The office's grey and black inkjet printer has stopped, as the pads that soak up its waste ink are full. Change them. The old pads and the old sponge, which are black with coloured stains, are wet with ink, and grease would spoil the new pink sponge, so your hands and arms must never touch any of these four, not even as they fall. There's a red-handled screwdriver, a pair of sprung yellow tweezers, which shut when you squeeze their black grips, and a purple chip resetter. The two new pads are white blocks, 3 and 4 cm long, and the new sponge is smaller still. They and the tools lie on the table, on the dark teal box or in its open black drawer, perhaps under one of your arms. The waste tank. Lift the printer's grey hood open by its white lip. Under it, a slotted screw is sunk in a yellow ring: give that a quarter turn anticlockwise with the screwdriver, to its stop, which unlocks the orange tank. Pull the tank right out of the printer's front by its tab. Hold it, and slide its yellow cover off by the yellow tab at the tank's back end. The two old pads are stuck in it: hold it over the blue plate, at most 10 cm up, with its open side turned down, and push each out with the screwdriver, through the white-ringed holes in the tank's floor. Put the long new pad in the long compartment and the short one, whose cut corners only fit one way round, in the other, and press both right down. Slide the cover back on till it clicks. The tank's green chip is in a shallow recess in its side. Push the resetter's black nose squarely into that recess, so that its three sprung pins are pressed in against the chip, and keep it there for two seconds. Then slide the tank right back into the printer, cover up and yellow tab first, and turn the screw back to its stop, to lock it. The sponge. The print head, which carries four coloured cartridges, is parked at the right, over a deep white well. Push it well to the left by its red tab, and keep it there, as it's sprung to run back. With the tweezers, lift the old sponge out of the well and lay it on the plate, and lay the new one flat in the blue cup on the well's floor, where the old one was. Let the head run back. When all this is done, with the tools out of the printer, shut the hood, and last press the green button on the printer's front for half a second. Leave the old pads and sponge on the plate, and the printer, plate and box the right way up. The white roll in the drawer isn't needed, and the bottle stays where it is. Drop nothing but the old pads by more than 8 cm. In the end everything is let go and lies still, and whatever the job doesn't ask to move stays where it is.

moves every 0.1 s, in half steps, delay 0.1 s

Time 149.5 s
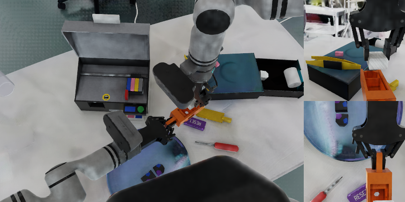C565 R527647316507600500439504579029e570546307 L515660306573540555561496421010e416606231

R498516498
R498516498
R500514498
R500514498e505522505
R500510500e505520505
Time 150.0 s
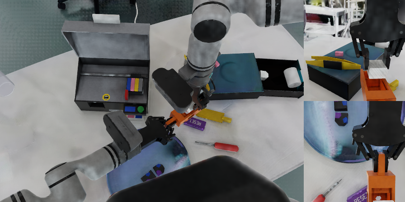C565 R527650316507600500439504579029e569548308 L515660306573540555561496421010e416606231

R502506498
hold
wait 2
R500506502
R498512502
R498508502
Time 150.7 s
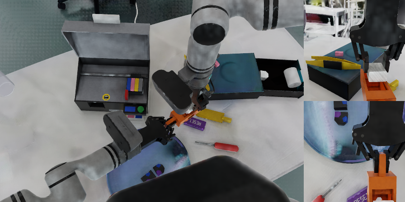C565 R527652316507600500439504579029e570551308 L515660306573540555561496421010e416606231

R500508500
R500512500
R500512498
R498512498
R498514498
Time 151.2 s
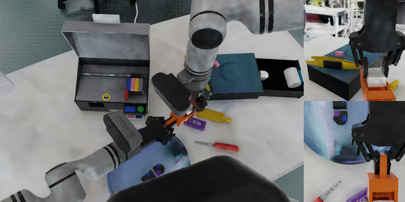C565 R527655315507600500439504579029e569552308 L515660306573540555561496421010e416606231

R500512498
R500506500
Re502512502
Re502512502
hold
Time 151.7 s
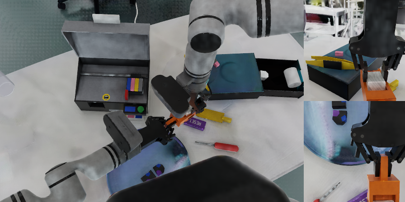C565 R527656315507600500439504579029e569554309 L515660305573540555561496421010e416606231

hold
hold
R500500500502500498514
R500500500502500498514
R500500500500498500510
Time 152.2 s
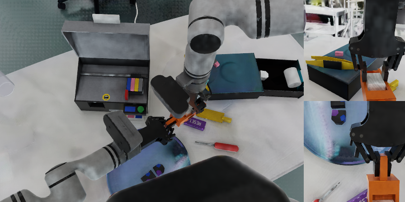C565 R527656315507600501439504579036e569555309 L515660305573540555561496421010e416606231

hold
hold
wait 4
R502490500
R502478500
R512482492
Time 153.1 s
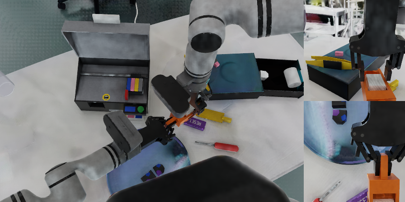C565 R527655315507600501439504579041e570554309 L515660305573540555561496421010e416606231

R520494481
R522500480
R520500483
R512508490
R503516494
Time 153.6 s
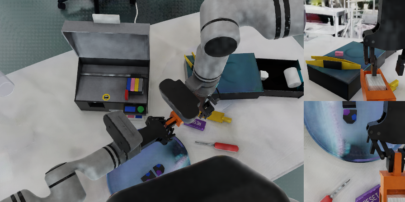C565 R531654312507600501439504579041e573552308 L515660305573540555561496421010e416606231

R499518496
R499520494
R499520496
R499520494
R499512496
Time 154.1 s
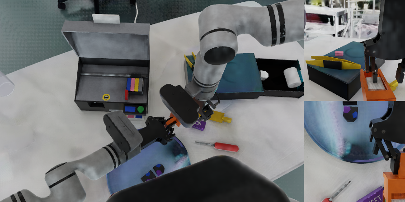C565 R531658311507600501439504579042e573554308 L515660305573540555561496421010e416606231

R501504496
R502476500
R503448505
R501460506
R502488502
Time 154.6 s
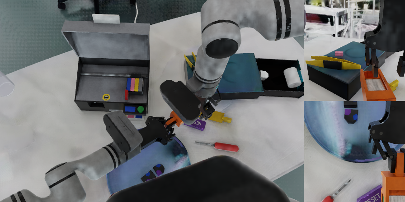C565 R531653311507600501439504579042e574551308 L515660305573540555561496421010e416606231

hold
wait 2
R526470513
R552440528
R540456526
R515486509
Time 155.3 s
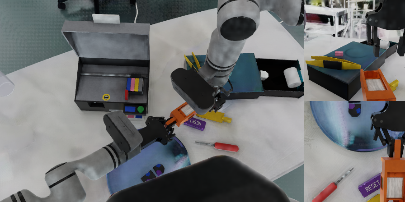C565 R537646314508600501438504578042e579547306 L515660305573540555561496421010e416606231

hold
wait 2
R499502506498502502500e502504500
R502506521499508504500e508508500
R510510543501516504500e512514500
R520514563501524504500e518520500
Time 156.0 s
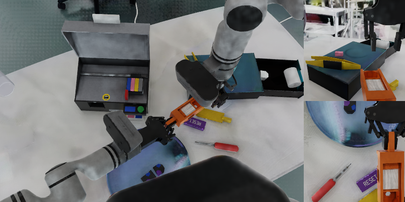C565 R538646318506600500442504581042e582547305 L515660305573540555561496421010e416606231

R536520578503530507500e523526498
R557526584503534505500e529530496
R582530591504538503500e532534494
R603534587504540501500e532536492
R625536579504542499500e534536490
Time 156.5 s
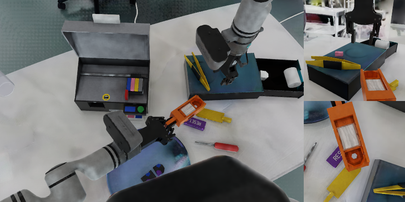C565 R553651340502600502467499594042e588554304 L515660305573540555561496421010e416606231

R642536564505542497500e535534488
R654534546505540495500e533532486
R655530530503538493500e529530485
R646526514502534490500e523526486
R622522499502526492500e521520488
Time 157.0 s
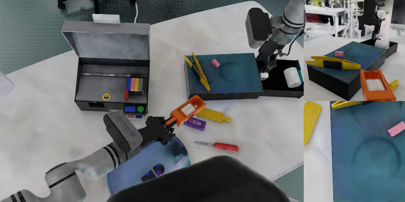C565 R590659353508600505502495600042e596562301 L515660305573540555561496421010e416606231

R591514495501520494500e516516489
R556506497501514496500e509510494
R521504496e502504498
R503504496
hold
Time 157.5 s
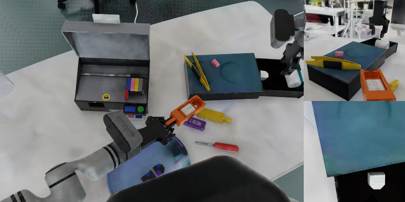C565 R607661353512599504514494599042e599565299 L515660305573540555561496421010e416606231

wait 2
R487524504
R474542507
R475534503
R481528504
R485528505
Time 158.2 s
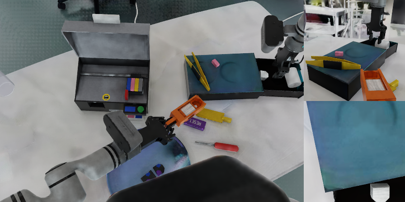C565 R603668354512599504515494599042e596569301 L515660305573540555561496421010e416606231

R481528504
R489516504
R491514502
R493514503
R491514502
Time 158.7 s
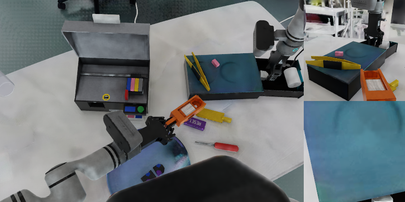C565 R600673354512599504514494599042e593573302 L515660305573540555561496421010e416606231

R493512503
R493512503
R493512503
R491512502
R495506503
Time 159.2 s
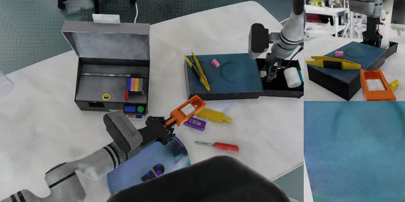C565 R598676355512599504515494599042e591575302 L515660305573540555561496421010e416606231

hold
hold
hold
hold
R500500500502500500476
